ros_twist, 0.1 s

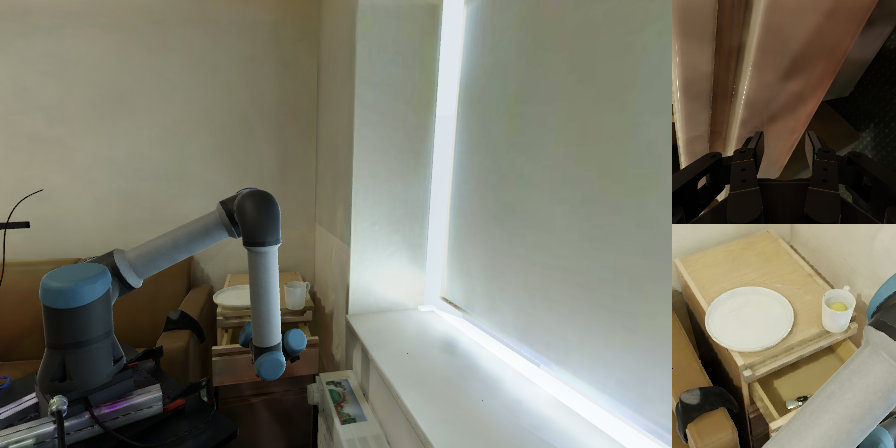R 519 52 -134, 11 76 -64, -10 -63 -77, 38. Camera -208 -836 540, 79 60 -13, 60 -80 2

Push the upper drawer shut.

twist: {linear: {x: 0.037, y: 0.045, z: 0.001}, angular: {x: 0.00, y: 0.00, z: 0.00}}
gripper: {position: 0.038}
